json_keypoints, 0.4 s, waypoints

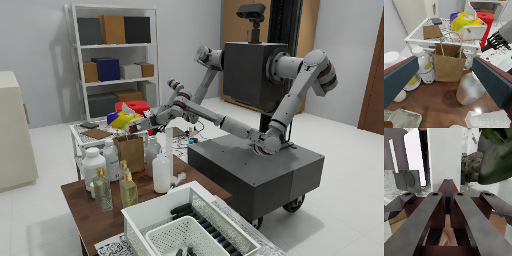R 454 -292 94, 49 -17 -85, -86 3 -51, 0. L 627 -35 259, 9 -88 -46, -99 -10 0, 77. Camera 1051 1022 672, -52 -78 -34, -83 55 0
{"right": {"points": [394.8, -271.7, 196.6, 462.8, -292.4, 99.4, 445.5, -291.7, 89.3]}, "left": {"points": [616.7, 71.2, 314.1, 579.0, -39.7, 259.0, 675.4, -30.0, 258.8]}}

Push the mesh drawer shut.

{"right": {"points": [415.0, -273.0, 188.6, 493.0, -294.6, 99.4, 476.9, -294.0, 87.4]}, "left": {"points": [616.8, 71.2, 314.2, 578.4, -39.7, 259.1, 676.1, -29.9, 258.8]}}
